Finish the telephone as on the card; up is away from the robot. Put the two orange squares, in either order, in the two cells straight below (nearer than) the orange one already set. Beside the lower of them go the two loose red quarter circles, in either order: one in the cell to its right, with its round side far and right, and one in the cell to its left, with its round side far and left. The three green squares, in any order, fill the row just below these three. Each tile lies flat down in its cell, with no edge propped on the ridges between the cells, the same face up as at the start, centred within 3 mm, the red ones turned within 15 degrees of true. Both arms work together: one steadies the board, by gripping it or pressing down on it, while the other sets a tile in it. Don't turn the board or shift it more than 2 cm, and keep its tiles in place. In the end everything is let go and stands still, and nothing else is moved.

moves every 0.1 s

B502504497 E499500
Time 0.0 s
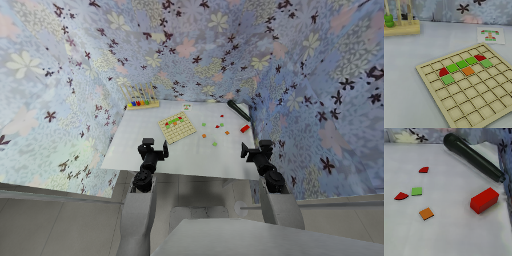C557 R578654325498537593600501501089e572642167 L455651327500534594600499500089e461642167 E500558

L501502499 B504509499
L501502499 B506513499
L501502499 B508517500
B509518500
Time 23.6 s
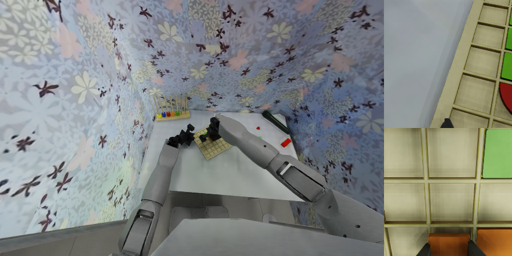C557 R536707356500600499451501587023e599634270 L504707366559554560571501430000e459654228 E500558

R498500501e498500501 L497511495497499502500
Re499500500 L497511495498499502500
L497511495
L497511495497499502500
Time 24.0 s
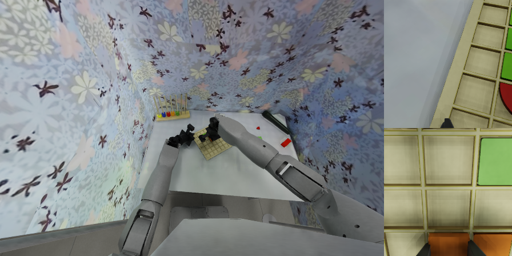C557 R535707356500600499451500587023e599634270 L504707366559554560571501430000e459654228 E500558

L497511494497499502500
L497511495498499502500
L497511495498499502500
L497511495497499502500
L497511494497499502500
L497511494498499502500
L497511495498499502500
L497511495497499502500
L497511494497499502500
L497511494498499502500
L497511495
Re501500500 L497511495497499501500
R502500501e501499500 L497511495497499502500
R502500501e501499500 L497511494498499502500
Re501500500 L497511495498499502500
L497511495497499502500
L497511495497499502500
L497511495498499502500
L497511494498499502500
L497511495497499502500
L497511495497499502500
L497511494498499502500
L497511495
L497511495497499502500
L497511495497499502500
L497511494498499502500
L497511495
L497511495497499502500
R500500500500500500514 L497511495497499502500
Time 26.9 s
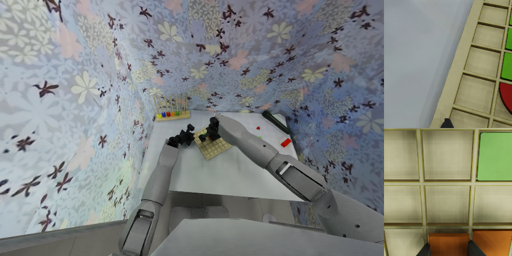C557 R536707356500600500451500587025e599634270 L504707366559554560571501430000e459654228 E500558

R500500500500500499511 L497511494498499502500
R500500500500500500507 L497511495498499502500
L497511495497499502500
L497511495497499502500
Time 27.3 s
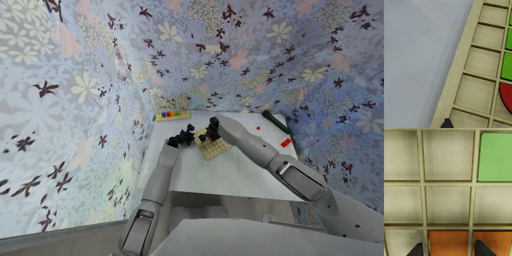C557 R536707356500600499451501587033e599634270 L504707366559554560571501430000e459654228 E500558

L497511495498499502500
R501490499 L497511495
R502480499 L497511495497499502500
R515474498500503500516 L497511495497499502500
R526472499501507500516 L497511494498499502500
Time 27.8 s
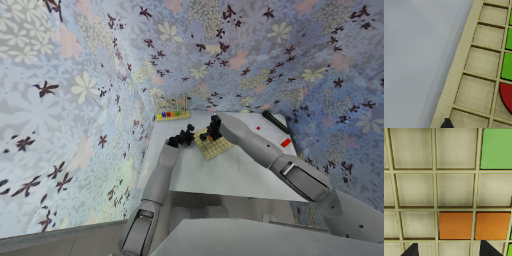C557 R538700355500600500452500588044e603633269 L504707366559554560571501430000e459654228 E500558

R538482497501512499510 L497511494
R543494495500516499500 L497511495497499502500
R532504490498512499500e524495490 L497511495497499502500
R529507487498511500500e524495489 L497511495
